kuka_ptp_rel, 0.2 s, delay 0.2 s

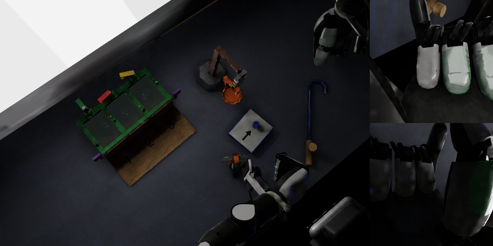R joints -51 -70 131 60 -73 -45, 382 -367 89, -15 94 -30, -12 28 95, 11, tips 30 92 68, 32 55 71, 19 75 5, 35 73 -7, 50 72 -24. L joints 38 -82 40 83 -2 64, 254 -89 59, 23 -11 -97, -34 -94 3, 46, tips 37 -114 67, 38 -43 70, 19 -76 8, 34 -74 -5, 46 -74 -24. Camera 274 178 1218, 17 -14 -97, -62 -78 0

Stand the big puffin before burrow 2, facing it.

R: GRIP(16.0)
L: PTP_REL {A1 2.62, A2 3.88, A3 0.89, A4 -2.18, A5 -5.82, A6 6.39}
L: GRIP(51.7)
